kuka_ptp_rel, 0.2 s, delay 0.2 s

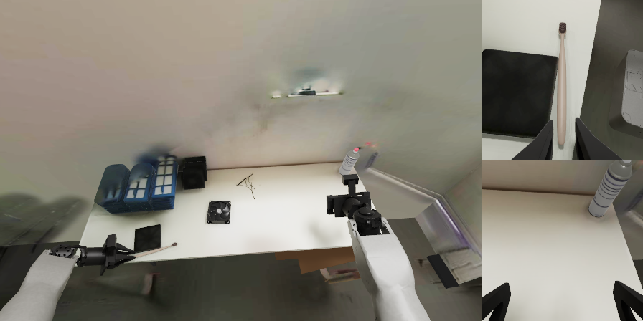R joints 6 -8 0 97 0 -41 -1, 589 -287 170, 77 -9 -63, 0 -99 14, 89. L joints 3 39 -8 -48 8 -26 76, 437 464 30, 21 -78 -59, -95 -31 7, 19. Torso joints -135. Base. Camera 159 62 904, 63 1 -77, 0 -100 -1

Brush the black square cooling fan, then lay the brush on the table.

L: PTP_REL {A1 0.59, A2 -0.45, A3 -0.30, A4 1.34, A5 -0.32, A6 -0.70, A7 -0.03}
L: GRIP(18.3)
